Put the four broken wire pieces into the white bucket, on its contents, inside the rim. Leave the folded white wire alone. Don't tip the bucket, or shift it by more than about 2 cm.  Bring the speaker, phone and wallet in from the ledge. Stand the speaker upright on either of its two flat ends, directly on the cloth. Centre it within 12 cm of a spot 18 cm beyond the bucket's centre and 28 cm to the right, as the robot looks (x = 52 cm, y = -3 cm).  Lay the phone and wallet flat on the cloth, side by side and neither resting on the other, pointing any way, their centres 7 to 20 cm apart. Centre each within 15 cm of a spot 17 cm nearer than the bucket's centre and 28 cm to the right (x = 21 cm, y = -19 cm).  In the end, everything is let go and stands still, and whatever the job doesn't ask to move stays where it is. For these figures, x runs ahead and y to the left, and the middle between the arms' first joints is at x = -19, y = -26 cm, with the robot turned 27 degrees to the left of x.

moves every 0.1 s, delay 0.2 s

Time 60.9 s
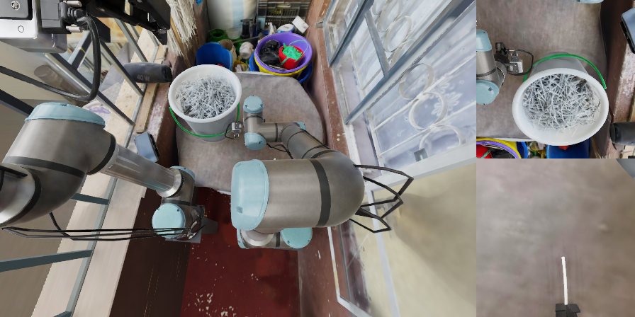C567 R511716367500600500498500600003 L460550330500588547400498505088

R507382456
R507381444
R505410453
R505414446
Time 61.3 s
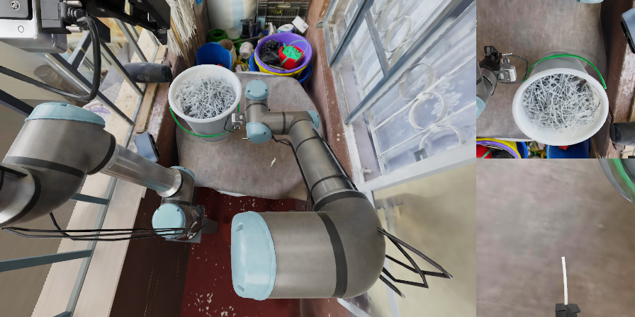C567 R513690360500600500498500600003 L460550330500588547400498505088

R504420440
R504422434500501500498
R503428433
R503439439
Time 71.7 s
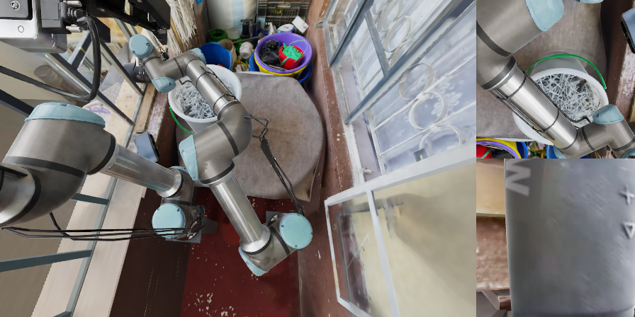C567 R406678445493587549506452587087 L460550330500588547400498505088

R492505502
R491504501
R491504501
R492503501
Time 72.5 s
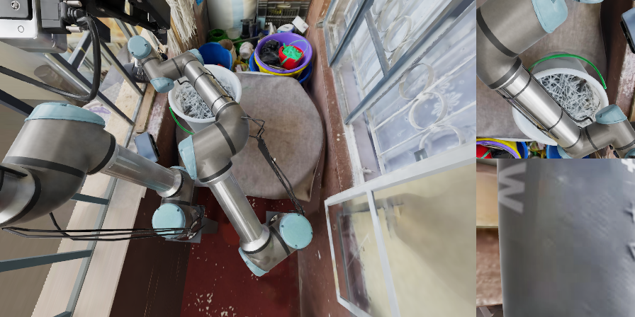C567 R403680447493587549506452587087 L460550330500588547400498505088

R494502500
R494502500
R494502500
R494502500
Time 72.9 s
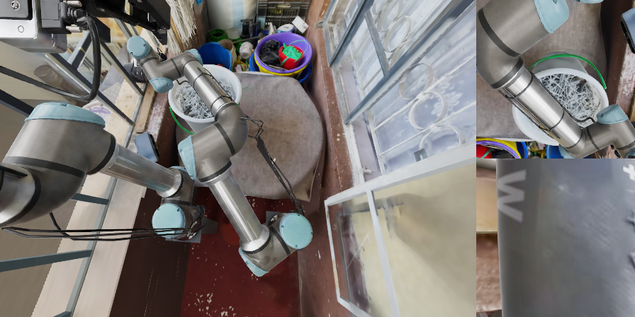C567 R402680447493587549506452587087 L460550330500588547400498505088

R495502500
R495503500
R495503500
R495503500
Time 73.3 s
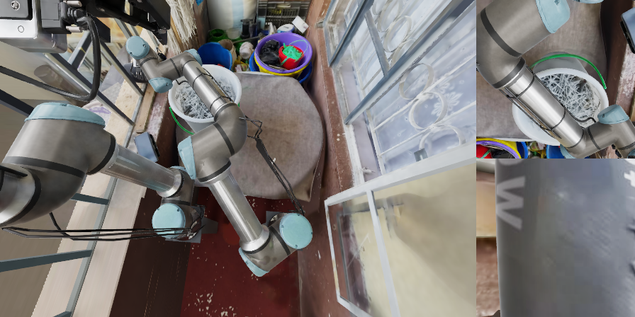C567 R401680448493587549506452587087 L460550330500588547400498505088

R495503500
R495503500
R496502500
R497502500
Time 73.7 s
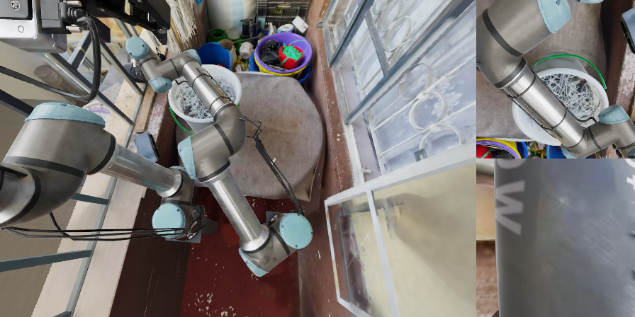C567 R400681448493587549506452587087 L460550330500588547400498505088

R497501499
R498501499
R498501499
R498501499
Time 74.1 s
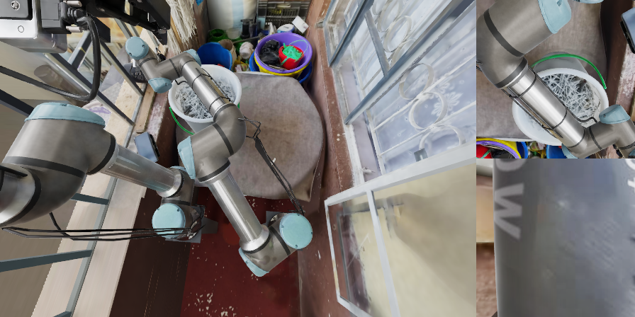C567 R399681448493587549506452587087 L460550330500588547400498505088

R498501499
R498501499
R498501499
R498501499
hold
R499501499500500501460
R500500500500500501460
R500500500500500500460
hold
R500501499500500500460
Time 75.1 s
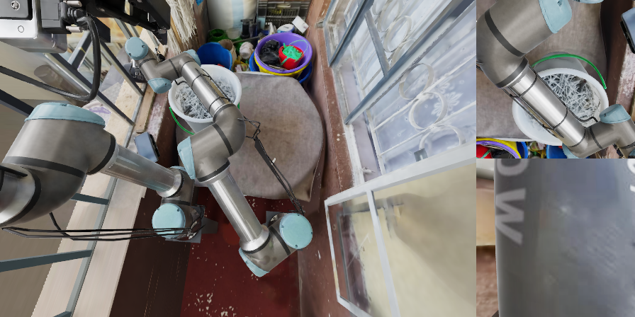C567 R399681448493587549506451587086 L460550330500588547400498505088

R500500499500500500460
R500497499500500500460
R500492499
R502487499
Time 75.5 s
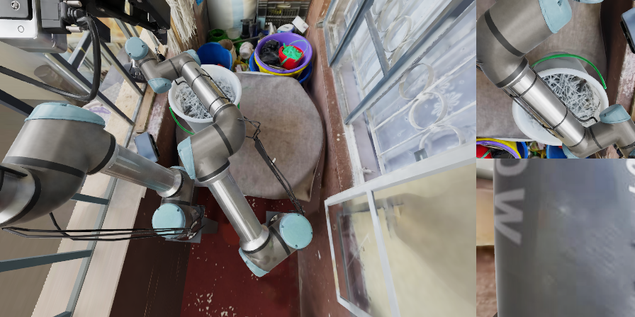C567 R399681448493587549506451587085 L460550330500588547400498505088

R503481499
R504476500
R505473500
R505476501
R504481502
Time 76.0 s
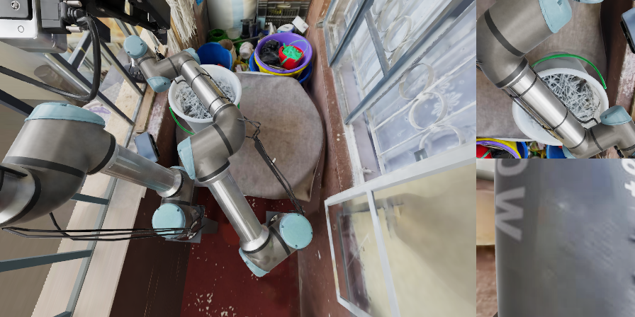C567 R399680447493587548506452588085 L460550330500588547400498505088

R503485502
R502488502
R502490502
R502491502
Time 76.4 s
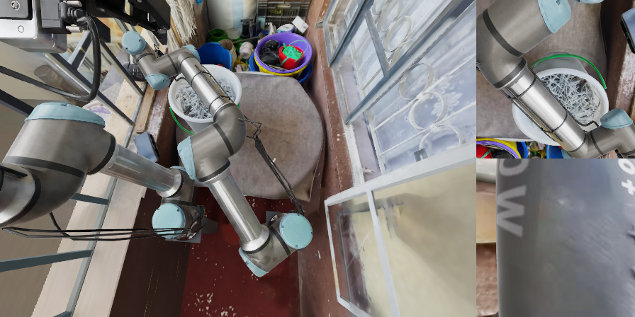C567 R400677447493587548506452588085 L460550330500588547400498505088

R502492502
R502492502
R502492502
R502492502
R501492502
R501493501
R501494501
R501496501
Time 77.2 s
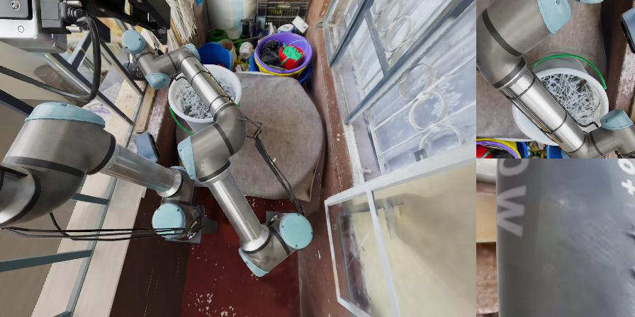C567 R400675448493587548506452588085 L460550330500588547400498505088

R500497501
hold
hold
hold
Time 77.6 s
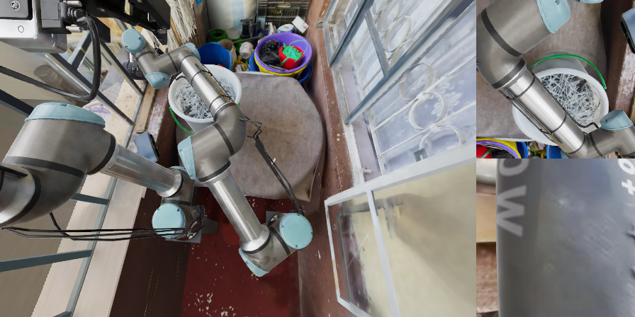C567 R400674448493587549506452587085 L460550330500588547400498505088

hold
hold
hold
hold
hold
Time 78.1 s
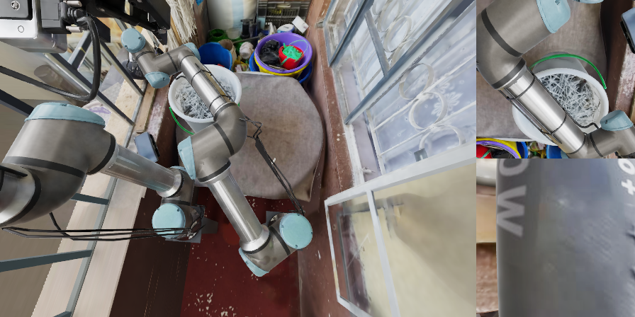C567 R400674448493587549506451587085 L460550330500588547400498505088

hold
R502499501500499500490
R507491504501497499490
R514479509503493498490
R522463515506489497490
R531445521510485496490
R541431525513481494490
R550419528516478492490
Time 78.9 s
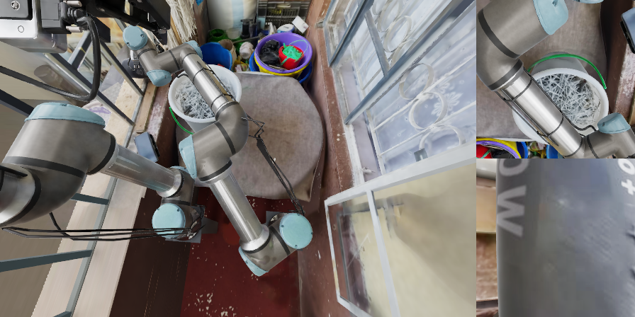C567 R403670450491586550501450586085 L460550330500588547400498505088

R558409528518476490490
R564401527520474487490
R569396524522474485490
R573393520524474482490
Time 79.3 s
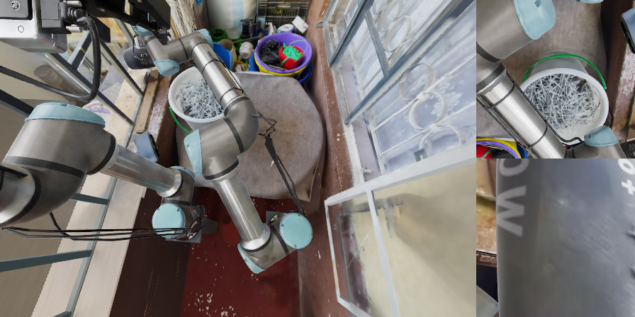C567 R414652457487580558483440578085 L460550330500588547400498505088

R557417513519480486490
R558418510519481485490
R558419506519482484490
R561416503520482482490
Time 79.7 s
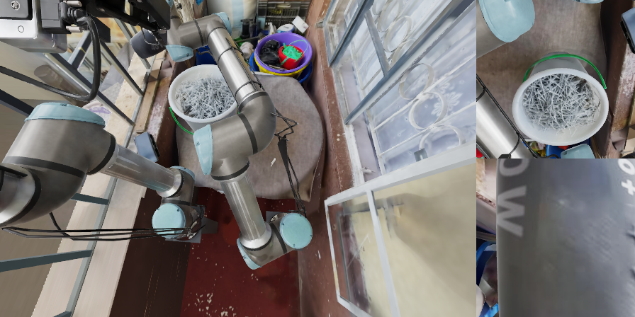C567 R430629462483571569461431561085 L460550330500588547400498505088

R562415500521482480490
R559420497520484480490
R553429495518486482490
R544442494515489484490
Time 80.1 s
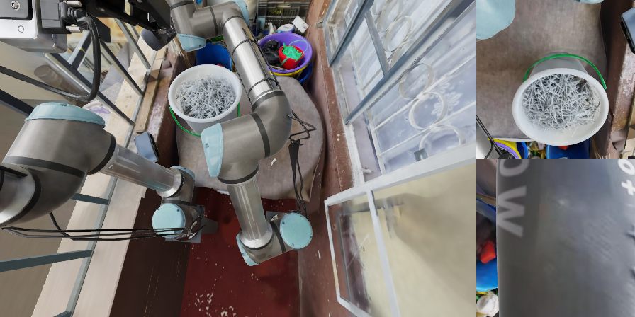C567 R444610464481561577443429542085 L460550330500588547400498505088

R532457494512492488490
R520472496508495492490
R512484497505497496490
R506491498502499498490
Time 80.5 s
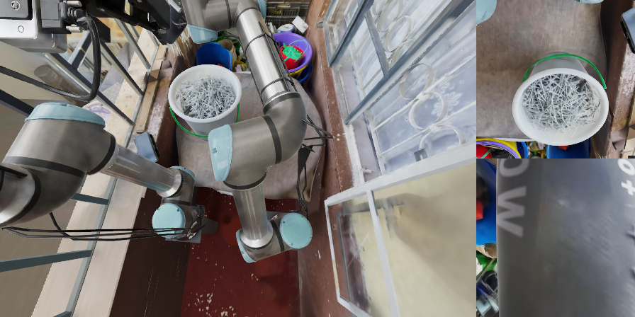C567 R455595463481553582430433526085 L460550330500588547400498505088

R503495498
R501497499
R501497499
R501497499
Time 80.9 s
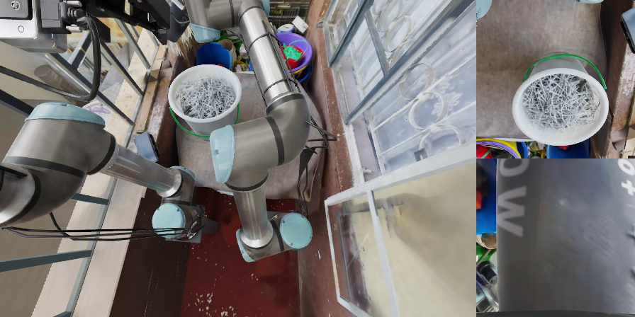C567 R457593463481551584428435523085 L460550330500588547400498505088

R501497499
R501498499
R501498499
R500498499
R500498499
R500498499
R500498499
R500498499
R502500500
R505506505502499499490
R512515511503498498490
R520528519504497496490
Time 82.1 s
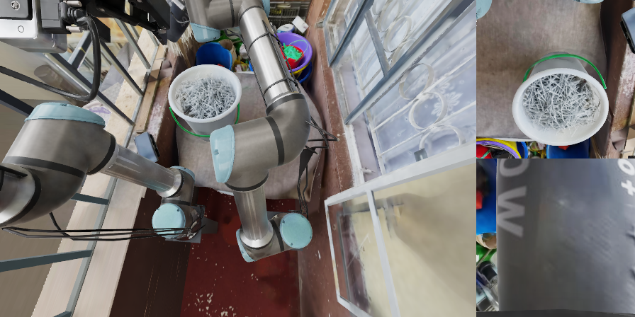C567 R457592463481551584428435524085 L460550330500588547400498505088

R530540526506497494490
R539553532507496492490
R548565535508495489490
R557575535510494488490
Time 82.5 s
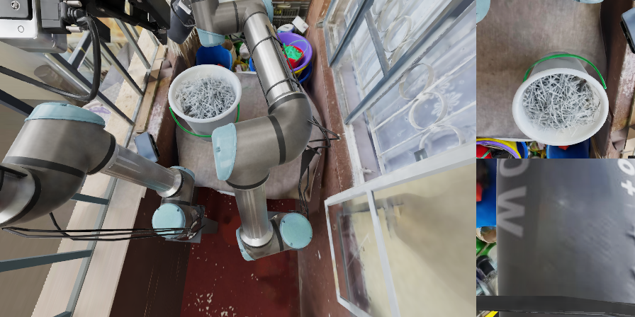C567 R461597467480549585426436520085 L460550330500588547400498505088

R566582531511494486490
R573588526512494484490
R579592518513494482490
R583594509513494481490
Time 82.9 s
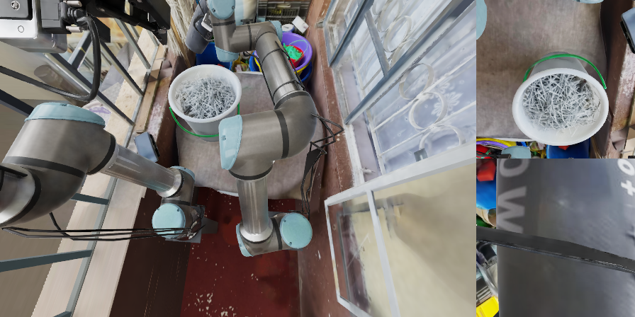C567 R474613475481543588419442511085 L460550330500588547400498505088

R585594499514494480490
R586591488514495479490
R584587478514495478490
R581582468513496478490
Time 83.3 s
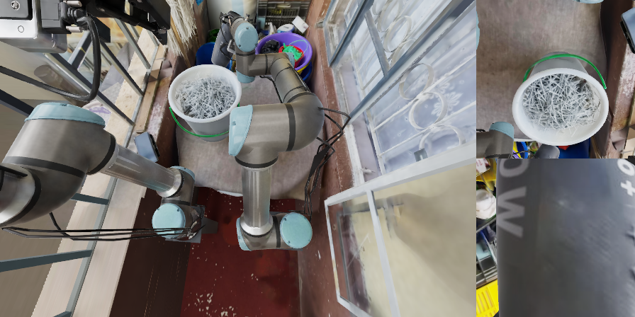C567 R493635479482536592411454501085 L460550330500588547400498505088

R575576460513496478490
R569568455512497478490
R561560451511497479490
R553552451510498481490
